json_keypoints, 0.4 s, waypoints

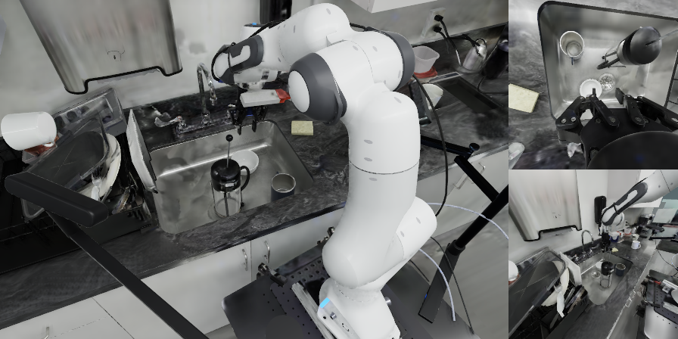R 590 -9 115, -10 13 -99, 13 98 11, 50. Camera -167 375 863, 58 -32 -75, -48 -88 0
{"arm": {"points": [601.1, -24.6, 234.0, 585.0, -43.6, 111.5, 594.3, 25.1, 119.5]}}

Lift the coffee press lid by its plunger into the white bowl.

{"arm": {"points": [512.6, 66.6, 387.8, 505.6, 35.1, 266.8, 514.5, 106.0, 268.9]}}
